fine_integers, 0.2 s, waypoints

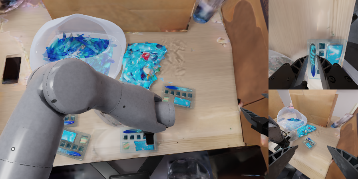R 251 -394 330, 74 31 -59, 40 -92 2, 82. L 270 -90 31, 6 9 -99, -100 6 -5, 23. Camera 94 -31 848, 41 -4 -91, -10 -99 0
25142,-39400,32967,-26022,-5597,-13286,8217,27039,-9046,3109,-20891,22031,450,2309

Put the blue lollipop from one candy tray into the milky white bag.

25142,-39400,32967,-26022,-5597,-13286,8217,26971,-9025,2816,-20920,22040,446,2262
